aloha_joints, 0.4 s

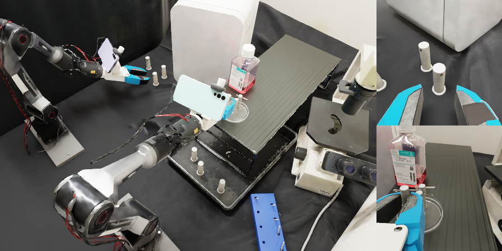R joints 10 63 -34 20 -7 117, 421 -209 235, 95 9 -31, 9 -100 1, 11. L joints 18 90 -22 51 -40 112, 419 222 61, 82 -30 -49, -34 -94 0, 38. Camera -108 -562 904, 44 44 -79, 71 -71 0
[0.310, 1.562, -0.378, 0.892, -0.703, 1.952, 0.27, 0.175, 1.102, -0.591, 0.343, -0.130, 2.038, 0.08]

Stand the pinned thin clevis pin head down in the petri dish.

[0.310, 1.562, -0.378, 0.892, -0.703, 1.952, 0.28, 0.157, 1.113, -0.582, 0.346, -0.172, 2.045, 0.00]
